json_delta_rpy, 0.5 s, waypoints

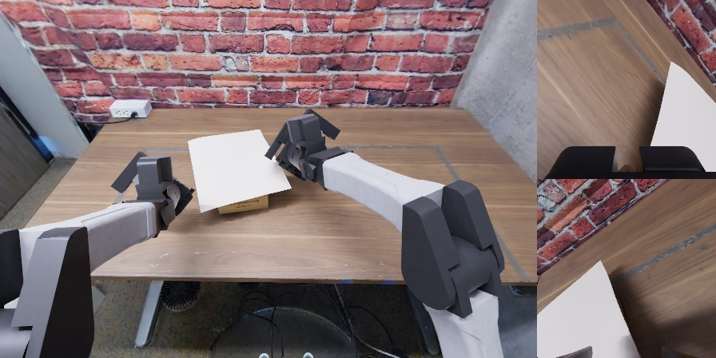R 580 23 110, 85 18 -50, -16 -81 -56, 74. L 483 270 78, 80 22 -56, 55 -64 54, 0. Camera 28 47 610, 70 1 -72, 1 -100 -1

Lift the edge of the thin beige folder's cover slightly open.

{"right": {"position": {"x": -4.7, "y": -0.1, "z": -32.1}, "rotation": {"roll": -1.0, "pitch": 2.6, "yaw": -0.4}}, "left": {"position": {"x": -7.1, "y": -1.1, "z": -23.3}, "rotation": {"roll": 0.0, "pitch": 2.2, "yaw": 0.0}}}
